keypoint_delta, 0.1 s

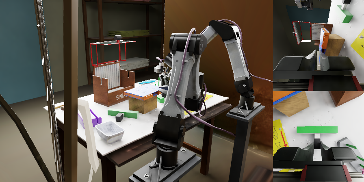R 150 405 1196, -68 67 -30, -40 0 92, 22. L 115 307 988, -52 0 85, 6 100 4, 13. Camera 427, 0 31 95, 100 1 0

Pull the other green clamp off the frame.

R500500500495500513506500487 L496516496502504499504513503
